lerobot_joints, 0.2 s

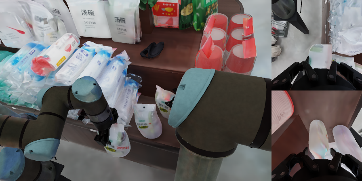R joints 88 -64 122 -160 -46 -74, 537 -88 171, 16 69 -71, -97 22 0, 87. L joints 17 -103 128 -116 -91 18, 232 80 275, 0 1 -100, 100 0 0, 71. Camera -16 -232 980, 54 32 -78, 33 -93 -16
{"right_j1.pos": 87.5, "right_j2.pos": -63.8, "right_j3.pos": 122.3, "right_j4.pos": -159.7, "right_j5.pos": -46.3, "right_j6.pos": -74.4, "right_grip.pos": 100, "left_j1.pos": 17.3, "left_j2.pos": -102.5, "left_j3.pos": 128.1, "left_j4.pos": -115.8, "left_j5.pos": -90.6, "left_j6.pos": 17.9, "left_grip.pos": 81}

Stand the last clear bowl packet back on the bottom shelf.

{"right_j1.pos": 83.2, "right_j2.pos": -70.9, "right_j3.pos": 123.7, "right_j4.pos": -150.1, "right_j5.pos": -45.6, "right_j6.pos": -80.2, "right_grip.pos": 100, "left_j1.pos": 16.0, "left_j2.pos": -92.1, "left_j3.pos": 120.7, "left_j4.pos": -118.9, "left_j5.pos": -90.6, "left_j6.pos": 16.6, "left_grip.pos": 40}
